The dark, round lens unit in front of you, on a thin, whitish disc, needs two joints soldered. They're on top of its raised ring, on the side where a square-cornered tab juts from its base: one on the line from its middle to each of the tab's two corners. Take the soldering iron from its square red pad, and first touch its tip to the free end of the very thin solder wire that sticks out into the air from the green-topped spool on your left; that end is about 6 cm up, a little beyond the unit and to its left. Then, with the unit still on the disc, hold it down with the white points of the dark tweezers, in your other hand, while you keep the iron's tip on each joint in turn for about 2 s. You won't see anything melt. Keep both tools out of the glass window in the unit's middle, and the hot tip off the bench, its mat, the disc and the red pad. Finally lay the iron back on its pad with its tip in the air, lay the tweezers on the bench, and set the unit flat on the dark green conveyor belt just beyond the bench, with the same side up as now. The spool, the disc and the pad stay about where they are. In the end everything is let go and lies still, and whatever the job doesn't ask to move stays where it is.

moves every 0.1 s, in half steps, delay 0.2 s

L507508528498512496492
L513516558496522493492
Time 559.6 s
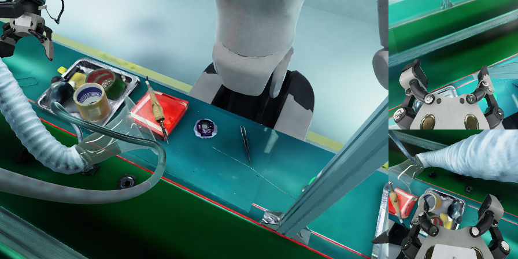C558 R391637383496557418400501506121e458622477 L581629262439556444434503575121e618619373

L520518559497520490495e564474544
Re489482523 L519518560497520490490e571464545
Re487478529 L519524569498526487491
R502506504 L518522563499522489494
L519520560499522489490
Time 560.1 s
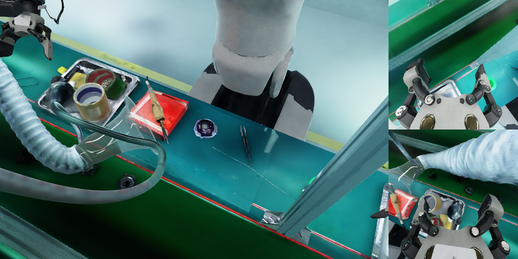C558 R391637383495557418400501506121e457621479 L584633278432559456452509587106e631612381

L519524569498526487491e600388535
Re487480524 L519530569500524487495
Re487476529 L519530569500524487490
R502504504 L517524570498526487491e549408518
L517522565498522487495
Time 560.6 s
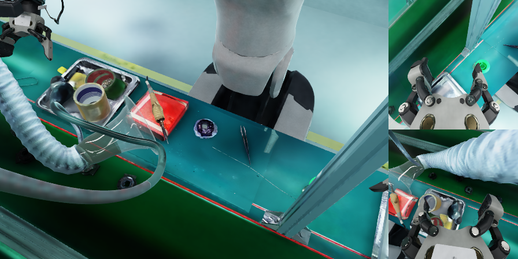C558 R391637383496557418400501506121e456619481 L588637293429563468472516595093e648593389

L509524567498524487491
Re490480521 L499522570497530490491e521442505
Re488478521 L498518550500522491495e516448496
R508506503 L486520547499522489493
R512504501500498500500 L469522555496530488493
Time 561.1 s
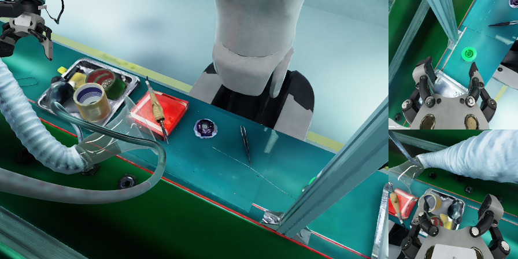C558 R391637383495557418400501506121e455617484 L590643309430569482495520598080e655578391

R509502500 L473514540499522494495e508464480
R525508501500496500493 L469514536498522492492e510454466
R543514501502494499493e512480530 L461524548498530487493
R535512503e506476530 L466516539499522494500
R543518505504492500490 L469514536499520494493
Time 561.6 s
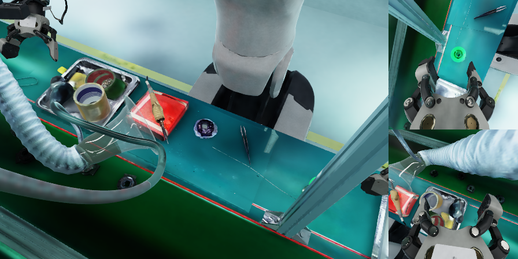C558 R396639383498558418400501504116e457616486 L582648319435576496519522596068e657570386

R559522506503490501491 L462518541497526490493e500460451
R560520504502490499494 L463516538496524491500e498458447
R560522504504492498490e521478528 L468520543499524489493
R565522505503490501491e521474532 L465520542497526490493
R564524508504490500494 L465516538498524492500
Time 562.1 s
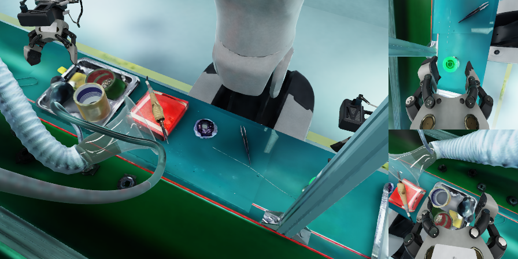C558 R409643385503561421400500497103e463613491 L574652328441580506539522590059e656564376

R563524506504490498490 L466518539498524492493
R570524505504490498490 L462518541497526490494
R563522506504490498494e513472527 L466516539498524492500
R565520505502490499490e506466530 L464516536498524492494
R569526508504488500491 L464520536497526490494
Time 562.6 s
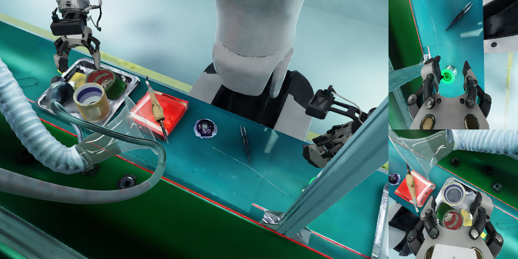C558 R425649386510564424401500488089e469610496 L565656337449585515559521578049e652560361

R565522505503490496494 L465518533498526492500
R564520504503492496490 L466520530497526490500
R569522504504490498490e504470522 L465522529496528488500
R562518503502492499494e494468523 L468516525500524491500e426474423
R564522504504492500490 L466518521498524492495e413474425
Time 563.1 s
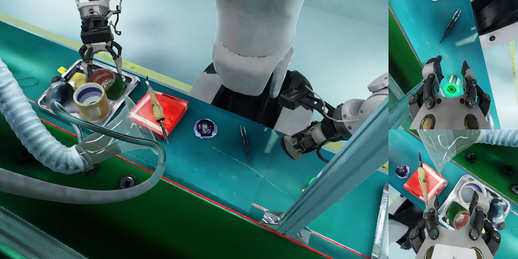C558 R440655387516567427402500479072e473606500 L556661344461589523576517562044e639555343

R572524500504492500491 L464524518495530489495
R556516497503494496495 L472518516497524490500
R555514495503494496491e496492506 L469518518497524490500
R562520494504494500491e500494504 L461524520496530488500
R554514496502494499494 L468516516496522493500e406488464
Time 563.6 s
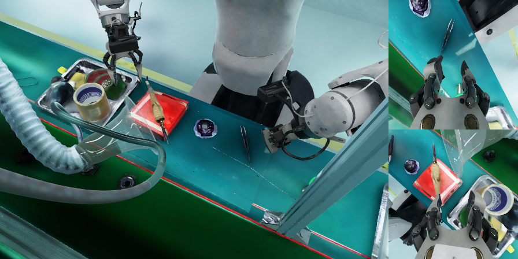C558 R453661388519570431404500474062e474603502 L548665348473592527588512546040e620551327

R547512495502496499490 L475516512496518493495e413486474
R545514496504498498491 L480518510496520491495
R545510496501498497495 L476518510496520493500
R535506494500498500500 L482514509499514494500
R521502496 L483514506498512496500e435492495
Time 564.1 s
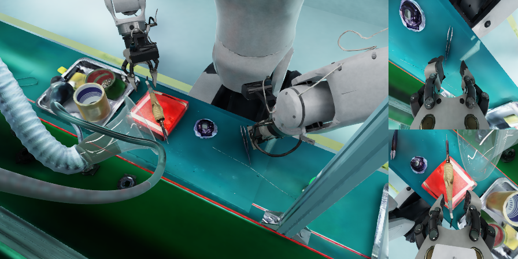C558 R465666386521574436405500470047e476603502 L540670352487595529597506525035e598550320

R510498497 L485514505498512496500e431488496
R504498498 L492512502497514495500
L492510502498510496500
L493510504498508496500
L491510504500508496500e453494503
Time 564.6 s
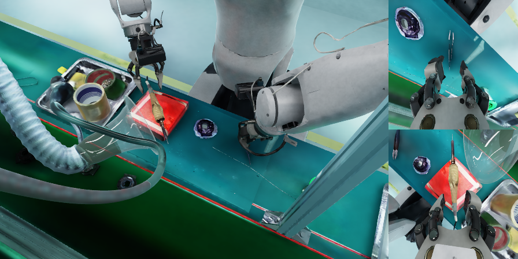C558 R468666386521574436405501469047e477604501 L537673353493596528599503515035e584549319

L490510503500508496500e449490505
L494508496496508497500
L497504499
hold
hold
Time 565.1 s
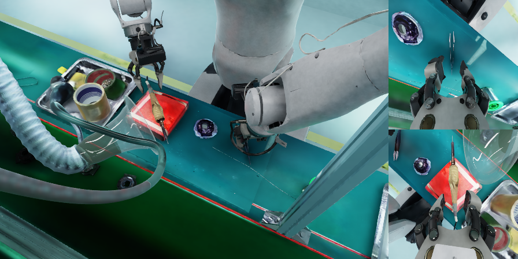C558 R468666386521573435405501470047e476604501 L535675354497596528600500510035e577550319

hold
R501514502513500504500 L498516496
R501526502524500508500 L497528495
R503512492513498504500 L501522497
R502508490508498503500 L502516499e471500505
R500516496513500503500 L500518500e465498506
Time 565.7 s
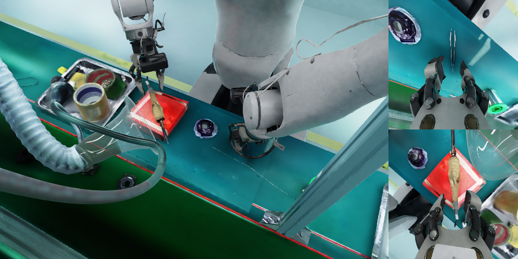C558 R468670387519581444405501469047e475607499 L535679353497596527600500509035e575551319

R500516496511500504500 L502518495
R500512496508500503500 L501514497
R499512498505500502500 L500512500
R500512496504500500500 L500512500e472498507
R499512498 L500512500e469496509
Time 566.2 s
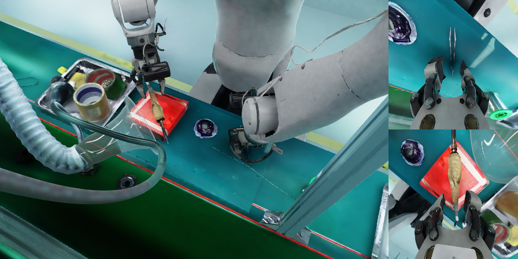C558 R468673387517586452405501469047e473612495 L535682353497596527600500509035e570552320

R498510496 L504510498
R499508498500502500460 L502506499500502500465
R499504498500500500460 L500502500502502499465
R501500497500500500467 L500500500502500499480
R499502498500500500482
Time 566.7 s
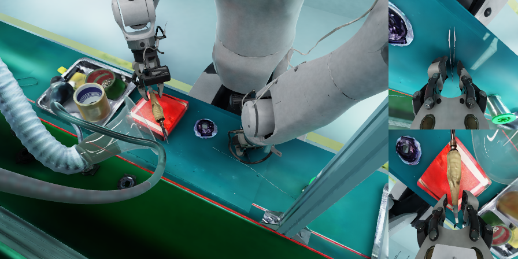C558 R468675386516587453405501469019e473613494 L535684353497596528600500508005e567553321

R499500498500500500482
R499500498500500500482
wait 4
R503492501 L498492501499494503497
R506482499504500498490 L498482501498490505497
R514474497511498495490 L497476504497484508497
R518470491513498491490 L493476504496480509497e515474499
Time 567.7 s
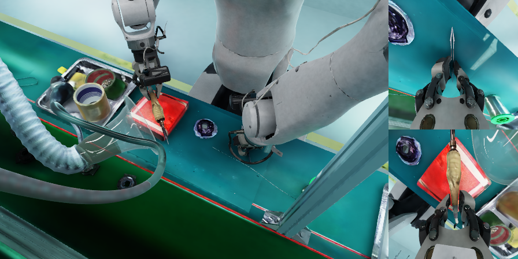C558 R469674387517588455405503469019e473615491 L535683353495596528599502512005e568551321

R526466485517496489490 L493480504493478508497e509478500
R531466487523494488490 L496484500490478507497
R536458482525496488490e329504422 L496486504492476506497
R535452480526496489490e247456400 L493486504491476504497
R515454499535490503490e247418364 L491486504489478505497
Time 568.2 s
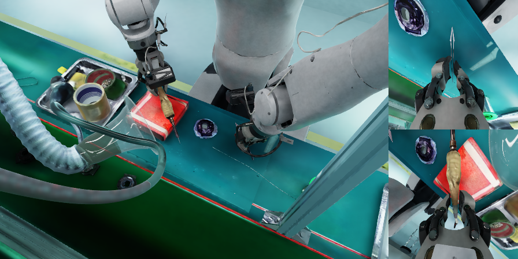C558 R479666385531591473407523471019e461619477 L533679353483597518594510533005e573548320

R509448496531492509490 L491486504490478507497
R497466490515496508490 L496490506496488504497e492492502
R502464486513498507490e434440408 L496492506495490503497e486492503
R520458495521500503490e440434393 L496492500493486504497
R511458486514498506490 L496492506495486503497
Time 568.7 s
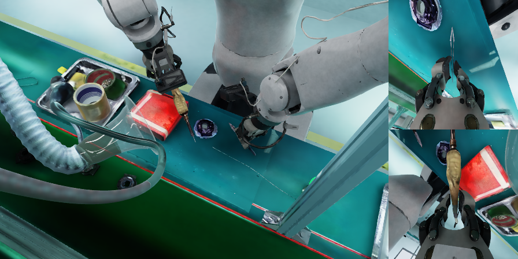C558 R487656386534594498409533475019e422606451 L531676353476597507586518547005e575547320

R511468481510500506490 L496492504495486503497
R518476487510500502490e487464433 L494492505496486504497
R513482487507498501490 L496494504496488504497e484496504
R510488488505500502490 L498496505496492502497e478492504
R511496490 L502496504
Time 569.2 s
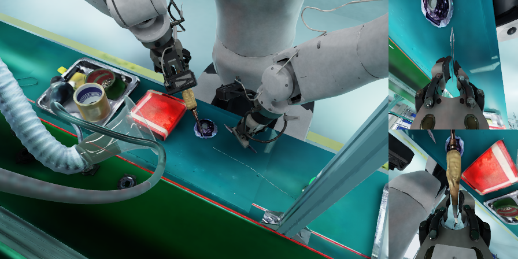C558 R490648383532594509408533479019e415596432 L530675353473596499579523557005e575548320

R509502491e496480473
R509504491503500501490e494476474
R504504489
R508504489 Le482490504
R508504494 Le479490506
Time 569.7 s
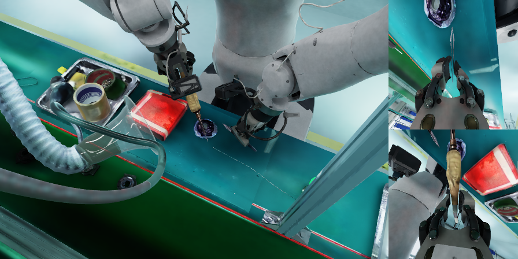C558 R493648381531594512408533480019e414592425 L530674354472596497578524558005e572547320

R504502496e496480487
Re493478490
R495500498
hold
hold
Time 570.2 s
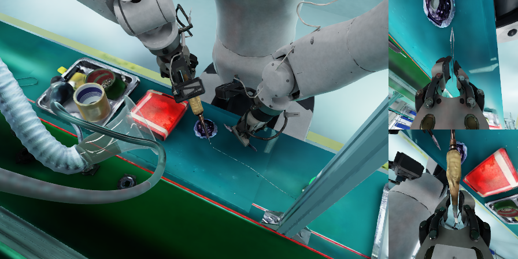C558 R494649380531594512408533479019e414590422 L530674354473596497578524558005e570546321

hold
hold
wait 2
R505502497
R508506494
R511508490
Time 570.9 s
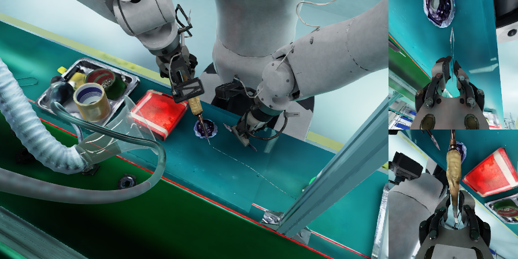C558 R494649380531594512408533480019e414590422 L530674354473596497578524558005e570546321

R511508490e501480475
R509506496e496470478
R500504496
R502504495
R504504498
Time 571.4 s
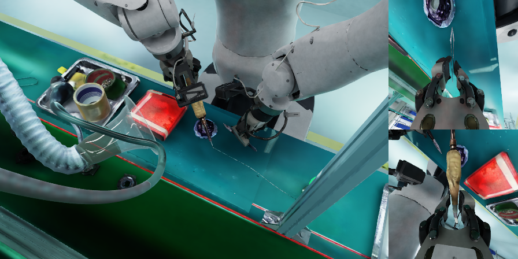C558 R496650378531594512408533480019e414587418 L530674354473596497578524558005e570546321

R503506501e497480490
R501506502e495476489
R496504500
R498502501
R499500503
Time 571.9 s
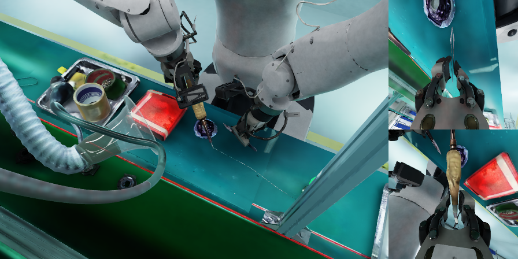C558 R496652378531594512408533480019e414584417 L530674354473596497578524558005e570546321

R499500503
R500500504e496482497
R498498505e496480496
R495498503
hold
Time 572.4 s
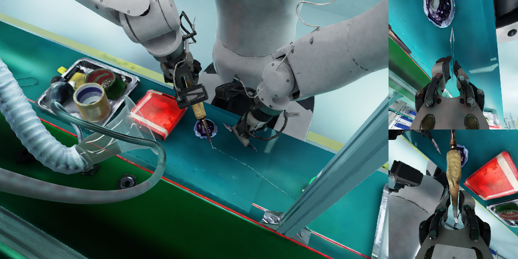C558 R496652379531594512408533480019e413583417 L530674354473596497578524558005e570546321

hold
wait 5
R496496504
R491494509 L498500501
R487498520502496499490 L495498503494498501497
R486502529504494498490 L489496505489498501497
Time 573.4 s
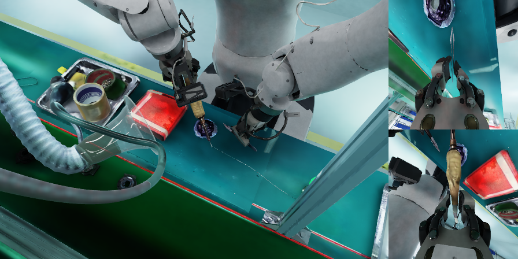C558 R495651380531594512408533480019e412581419 L530674354473596497578524558005e568546322

R482508540504494500490 L485496514487500497497e453502514
R480512546504492500490 L479494512483500497497e440504519
R480514550506492499490e487486529 L478492513482500500497
R483514546506492499490e490486525 L483494515486500498497
R485510537504494500490 L487496513490500498497
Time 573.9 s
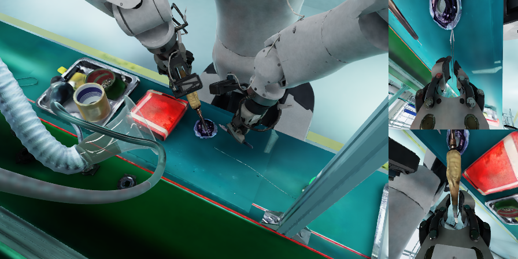C558 R491653390531593517410535474019e410580425 L525672355473595482577532556005e560547324

R490506521 L489498510494500501497
R493506517503496501490 L498500505e476494514
R492506520 Le479490512
R492506520502496499490
R495506516
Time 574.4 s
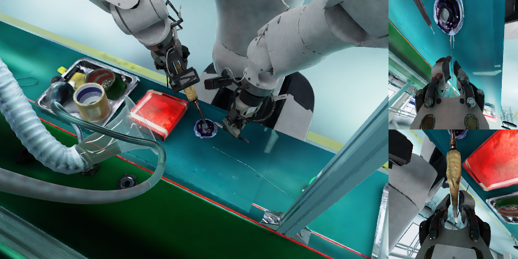C558 R488655396530593521411536471019e408578429 L524672357474594478577535554005e553548327

R496504513
R496504515503498501490e498490501
R496504513e497488499 Le485490510
R495504512500496500490 Le483490511
R497502508
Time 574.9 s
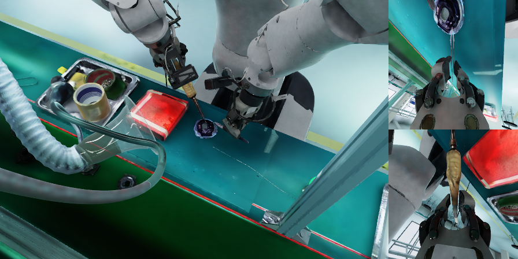C558 R487656400530593523412536470019e408577431 L524672357474594478576534555005e552547328

R497502504
hold
hold
hold
hold
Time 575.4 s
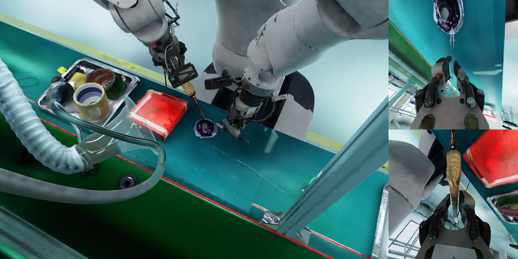C558 R487656401530593523412536469019e408576432 L524672357474594477577535554005e551546329

hold
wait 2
R503504496 L490510503
R504506494 L482518504
R504510494 L482518504
R504510494 L488514504
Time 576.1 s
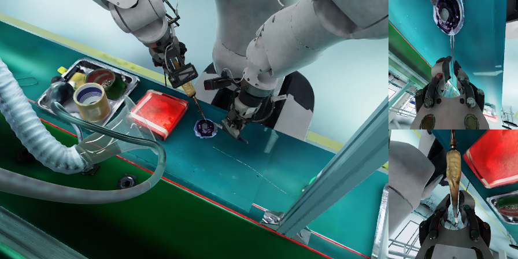C558 R487657400530593523412536469019e408576431 L522674357474594477577535554005e549547329

R504510496 L495510503e485504510
R504510496 L498508501e483500511
R504512494 L498508496
R504512494 L496508493
R504510494 L498506496
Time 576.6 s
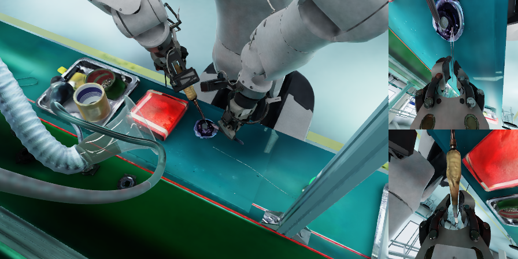C558 R488659399530593522412536469019e408577429 L521676358474594478577534554005e546549331

R504510496 L499506498
R504510498 L499506498
R503510501
R501510502
R500508504 Le490496507
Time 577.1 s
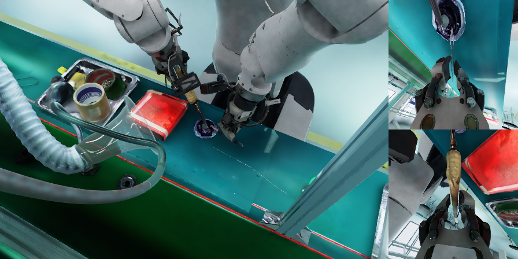C558 R488661398530593522412536469019e409579427 L521677357474594477577535554005e546550331

R500506504 Le490496507
R500506504
R499504503
hold
hold
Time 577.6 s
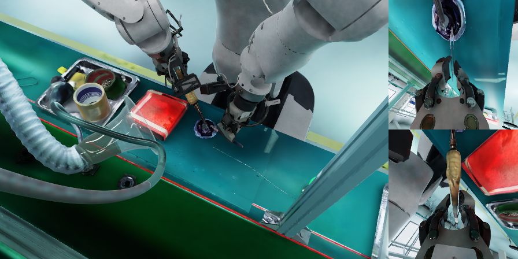C558 R488662398530593522412536468019e409579427 L521677357474594477577535554005e545550332

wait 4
R500502500
hold
hold
hold
R500500500
hold
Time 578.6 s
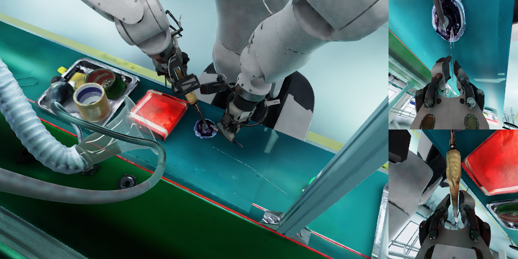C558 R488663398530593523412536469019e409579428 L521677357474594478577535554005e545549332

R500502500
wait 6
R499496498
R500494496
R494494496
R488494495
R484496495
R485496496
R490496498
R493500499
R494502501
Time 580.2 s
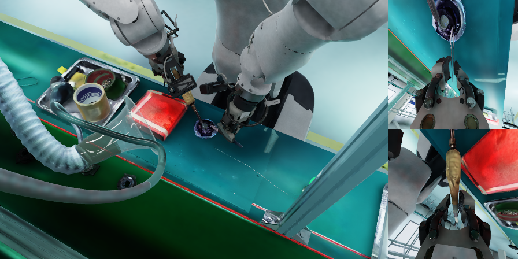C558 R486662398530593523412536469019e409578429 L521677357474594478577535554005e545549332

R495504503
R497506504
R500504504
R500502504
hold
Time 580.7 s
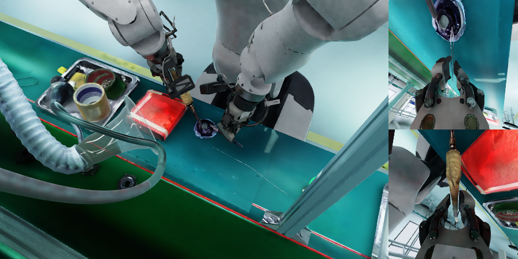C558 R485663398530593523412536469019e408578430 L521677357474594478577535554005e545549332

hold
R499500503 L500502500
hold
hold
R501502502
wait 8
R500502500
R500502500
R498500501
hold
hold
hold
R501496497
R502490495
R501488493
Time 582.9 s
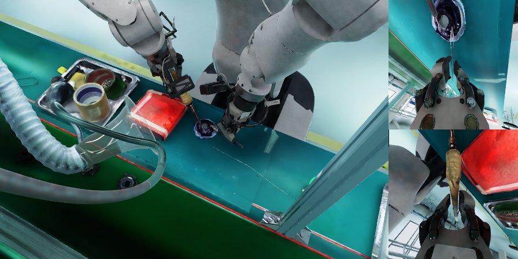C558 R485664399530593523412536469019e408578430 L521678357474594477577535554005e545550332

R502486490
R502490495
R503494496
R501496497
R501496497
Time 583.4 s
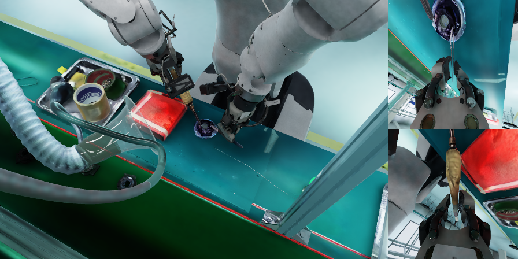C558 R485662398530593523412536469019e408578431 L521678357474594477577535554005e545549332

R501496497
R502498499
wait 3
R494500492493502499490 L502494499502498499497
R486500485484506499490 L506486499
R475508481475508499490 L513488498509494500497
R471516483470510499490 L516494501515490499497
R472522489470512497490 L521502494520482499497
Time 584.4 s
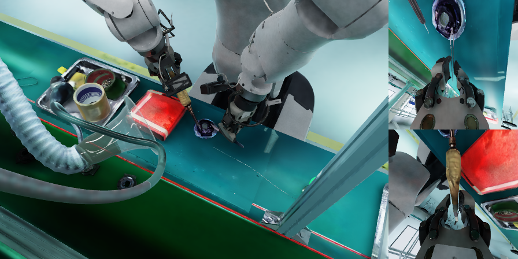C558 R482662394531594510412533467019e407577436 L522676357474595480576532556005e548548330

R471524492470510497490 L526506494524480499497
R470526493470512499490 L530510492527478500497
R470526493471512501490 L529514490529476499497
R472526498476510505490 L528516488526476498497e549502482
R476526501479508508490 L523514488522480500497e535500489
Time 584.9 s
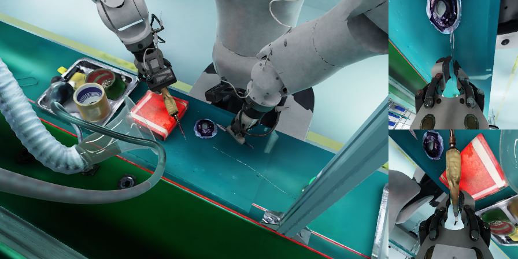C558 R475667387531592478409523466019e407575452 L529678357478597499566516574005e560548324

R487518504489504505490 L516508492513488498497
R488516508495504507490 L513508489508490498497
R487514500492504511490 L511510495511492499497
R491514504491502509490 L513510494509492500497
R497510504496500504490 L506506495504494500497
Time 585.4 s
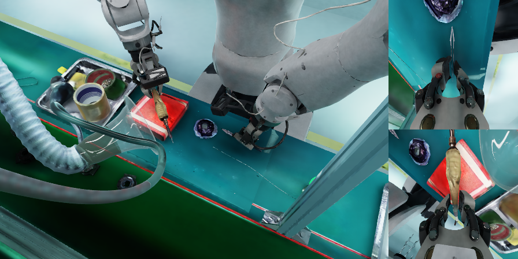C558 R470672386522591464406511469019e408575458 L533681355478597510557505582005e567548321

R496510506498502505490 L505508497504496498497e490500503
R494512501496502509490 L505510497504496500497e487500504
R497512504496500509490 L507508496504498498497
R500512504496500509490 L504508496
R503512505496498509490e503516496 L500510500
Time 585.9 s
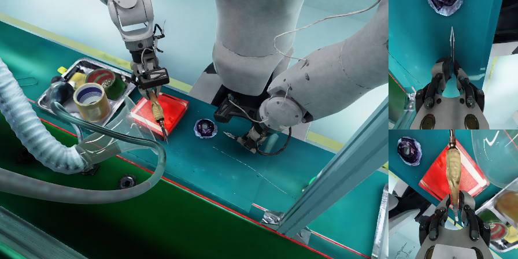C558 R468674386515590459405502470019e408576457 L535683354478597513554501584005e568550321

R505508506500498504526 L501506502502500499527
R504504504503500501526 L500502500501500502527
R501502502500500500521 L497500499501500502519
R502502504500500500505 Le494498501
R500502504
